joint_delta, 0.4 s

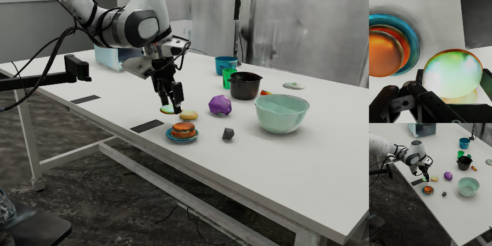R joints 80 47 -5 -83 -2 141 21, 745 -187 59, 16 -11 -98, 52 85 -1, 70. Camera -111 -648 430, 83 40 -40, 44 -90 0

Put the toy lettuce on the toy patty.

R431433531397503552377460
